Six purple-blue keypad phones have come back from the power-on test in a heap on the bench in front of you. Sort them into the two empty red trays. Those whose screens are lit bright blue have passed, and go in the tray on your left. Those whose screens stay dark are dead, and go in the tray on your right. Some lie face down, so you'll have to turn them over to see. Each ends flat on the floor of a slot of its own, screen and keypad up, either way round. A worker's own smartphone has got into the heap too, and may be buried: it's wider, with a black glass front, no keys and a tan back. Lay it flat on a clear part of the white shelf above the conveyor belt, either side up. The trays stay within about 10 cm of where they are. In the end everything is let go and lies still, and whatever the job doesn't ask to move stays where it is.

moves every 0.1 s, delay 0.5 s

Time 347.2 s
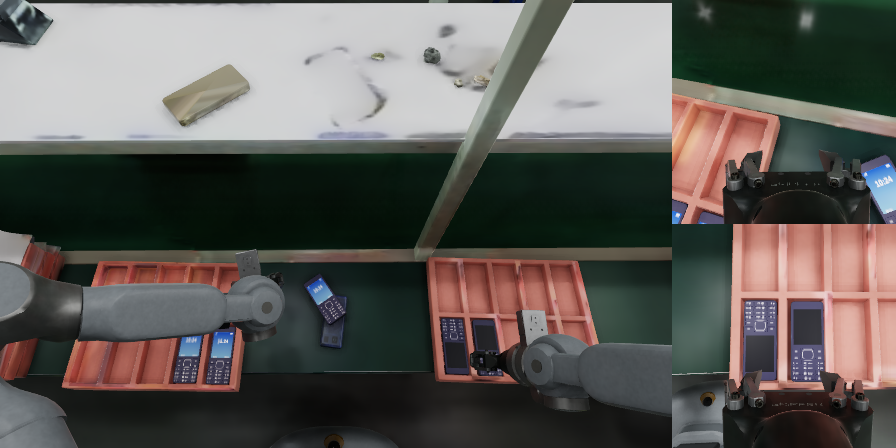C562 R589732285495598517600507494070e615575252 L464735334487589544595500530070e397620281

L535509485494490492500e513530500
L524507488495493494500e510522499
L514504493497496496500e505513499
L505501498e502505500
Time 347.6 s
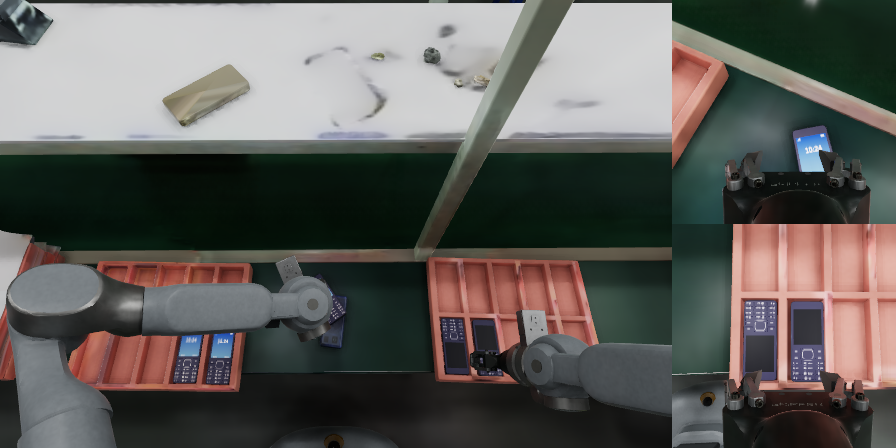C562 R589732285495598517600507494070e615575252 L491743325496595532586487549070e406640286

hold
hold
hold
hold
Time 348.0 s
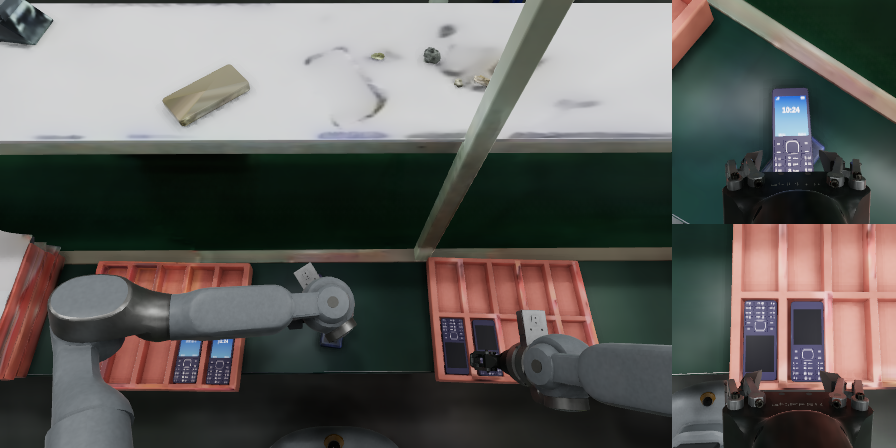C562 R589732285495598517600507494070e615575252 L499745321501597526581484557070e410649286

L499501502
L499503503
L499504503
L498504503
L498504503e499511496
L498504503e499512495
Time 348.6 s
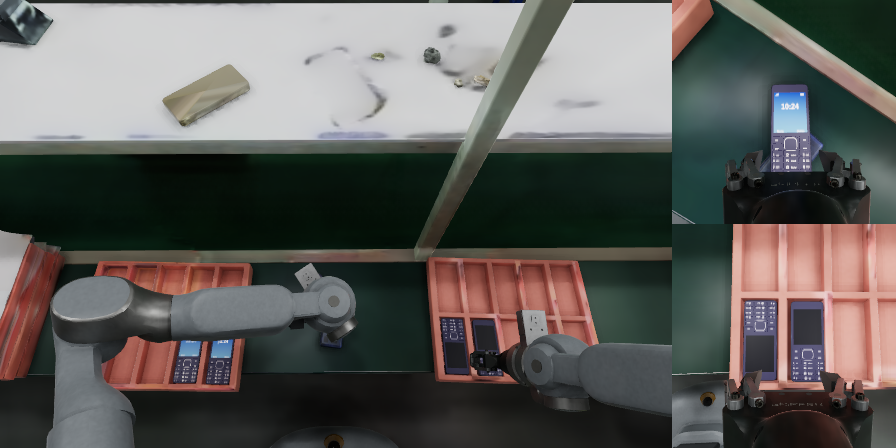C562 R589732285495598517600507494070e615575252 L499745321501597526581484557070e410650286

L498505502
L498504504
L498504504
L498504503
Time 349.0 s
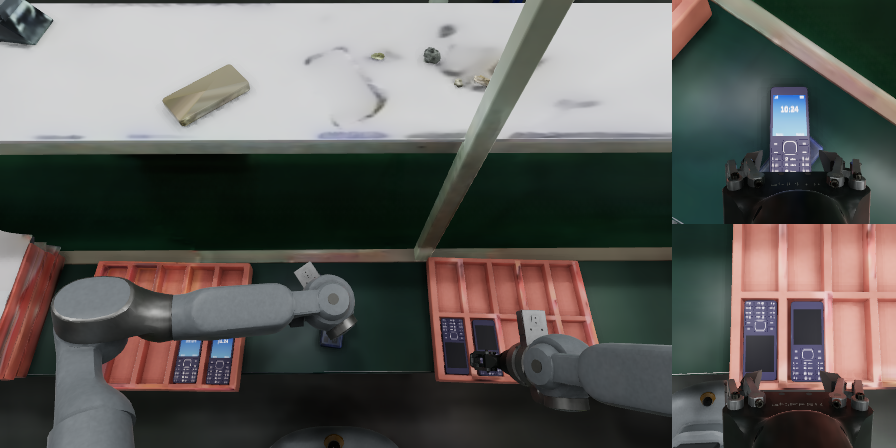C562 R589732285495598517600507494070e615575252 L499747323501597526581484557070e410651286

L498504503
L498505503
L499505503
L499505502
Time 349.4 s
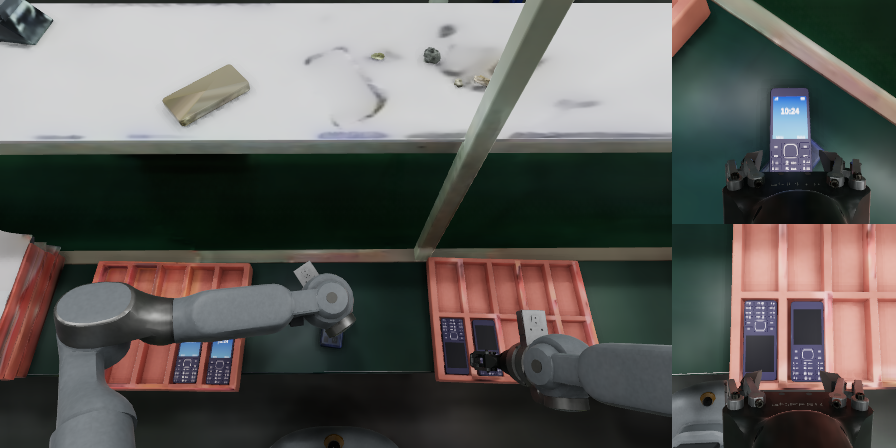C562 R589732285495598517600507494070e615575252 L498748323501597526581484557070e410653285

L499506501
L499506501e501508497
L499506501e501508497
L500505501
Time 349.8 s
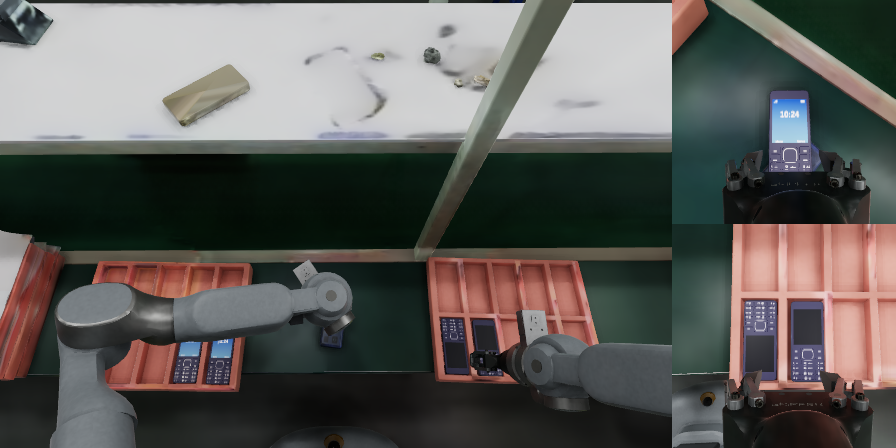C562 R589732285495598517600507494070e615575252 L498750325501597526580484557070e410654284

L500502502500500500460
L500501501500501500460
L500500500500501500460
L500500500500500500460
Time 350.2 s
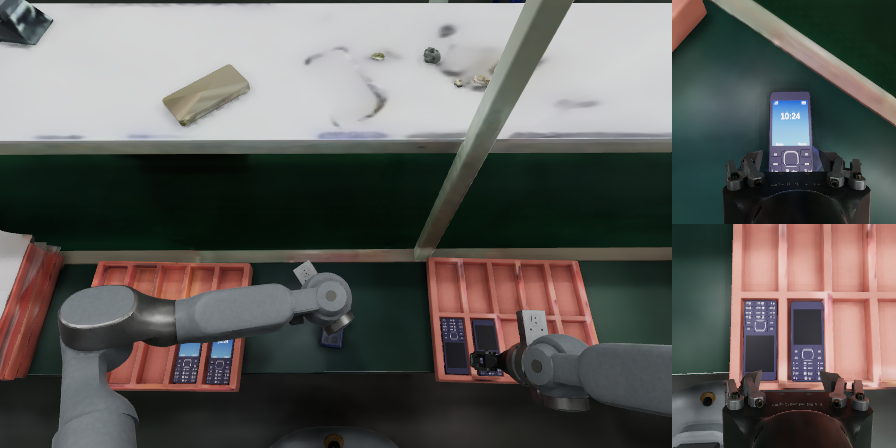C562 R589732285495598517600507494070e615575252 L498752325501597526580484557070e410656284

L500500500500500500460
L500500500500500500460
hold
hold
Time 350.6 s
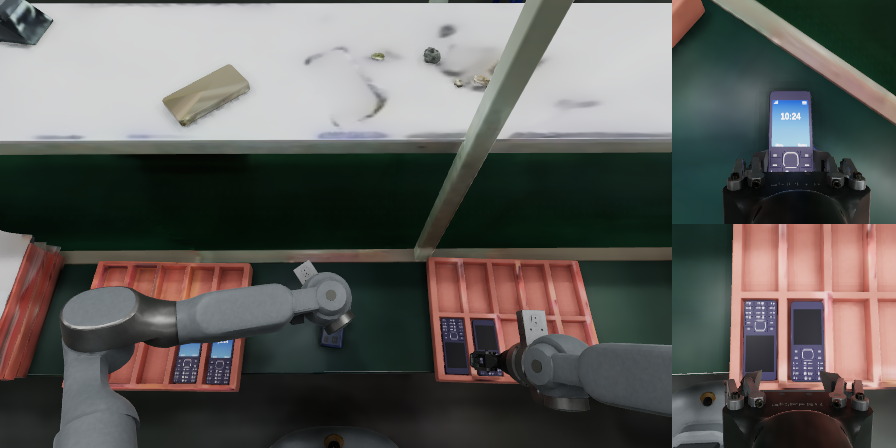C562 R589732285495598517600507494070e615575252 L498753325501597526581484557054e410656284

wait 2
L498481501
L497461501
L500448504
L502449501
L501450500
L502450502
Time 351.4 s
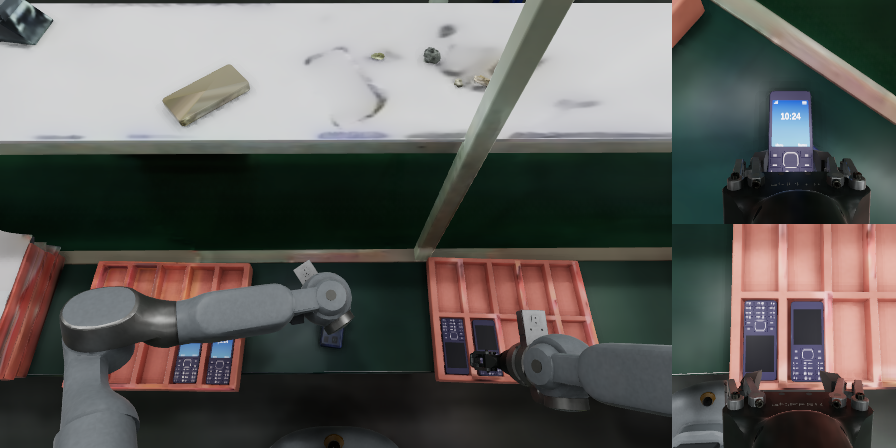C562 R589732285495598517600507494070e615575252 L497751324500597525581485557054e410654284

L502470502
L501490501
L499501499
Le501496501
